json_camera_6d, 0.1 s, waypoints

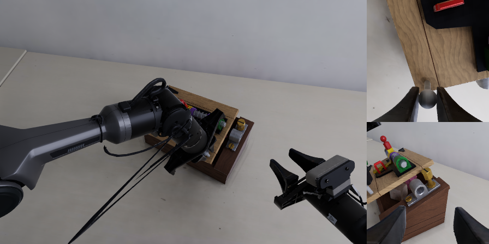R 213 81 591, -47 -54 70, 88 -38 29, 46. L 48 67 640, 36 39 85, 67 -74 6, 18. Camera 697, 0 -60 -80
{"right": {"position": [0.213, 0.081, 0.591], "rotation": [-0.113, -0.750, -0.651, 0.876, -0.384, 0.291], "gripper": 0.046}, "left": {"position": [0.048, 0.067, 0.640], "rotation": [-0.647, -0.548, 0.530, 0.672, -0.738, 0.057], "gripper": 0.018}}

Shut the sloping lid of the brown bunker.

{"right": {"position": [0.213, 0.080, 0.592], "rotation": [-0.117, -0.748, -0.654, 0.877, -0.387, 0.285], "gripper": 0.044}, "left": {"position": [0.061, 0.077, 0.664], "rotation": [-0.671, -0.560, 0.486, 0.681, -0.725, 0.104], "gripper": 0.013}}
